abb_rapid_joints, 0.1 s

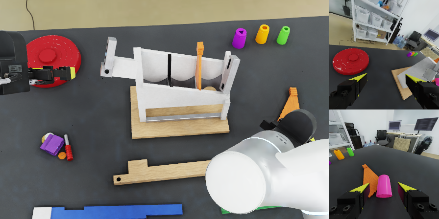R joints -9 -49 22 130 -115 -13 143, 566 -272 63, 52 -60 -61, -76 -65 0, 58. L joints 17 -27 -4 114 13 84 26, 690 274 183, 55 -50 -67, -33 -86 38, 85. Camera 182 68 842, 52 -3 -85, -7 -100 0
T_ROB_R: MoveAbsJ [-9.4,-49.2,21.5,129.8,-115.3,-13.3,143.3], vmax, fine, tool0;
T_ROB_R: g_MoveTo 57.7;
T_ROB_L: MoveAbsJ [16.8,-27.3,-4.2,114.0,12.7,84.2,26.4], vmax, fine, tool0;
T_ROB_L: g_MoveTo 85.0;

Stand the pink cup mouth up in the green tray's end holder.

T_ROB_R: MoveAbsJ [-10.3,-49.6,20.2,129.5,-117.1,-12.3,143.6], vmax, fine, tool0;
T_ROB_R: g_MoveTo 57.5;
